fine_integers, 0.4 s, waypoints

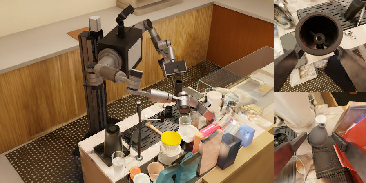R 721 -194 106, 46 54 -71, 76 -65 0, 62. L 461 64 77, 39 -45 -81, -75 -66 0, 52. Base. Camera 837 -1678 1252, -30 77 -56, 93 36 0
72136,-19376,10603,-24011,-10983,-9890,6180,46074,6412,7672,25152,-11451,8284,5166,0,0,0

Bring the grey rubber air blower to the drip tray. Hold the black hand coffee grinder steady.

72189,-19265,10574,-24050,-10820,-9904,2176,46007,6481,7676,25128,-11481,8278,1095,2,-2,8
